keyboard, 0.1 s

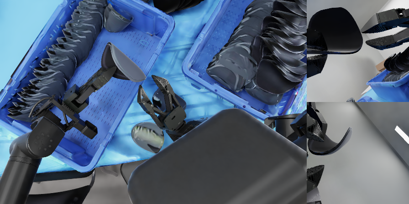R -21 672 174, -54 -40 74, 69 30 66, 50. L -121 660 211, 77 -16 62, -26 81 53, 8. Camera 996, 0 99 16, 100 0 0

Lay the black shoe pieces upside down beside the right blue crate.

R> a3 r3 w5 x9 L> x8
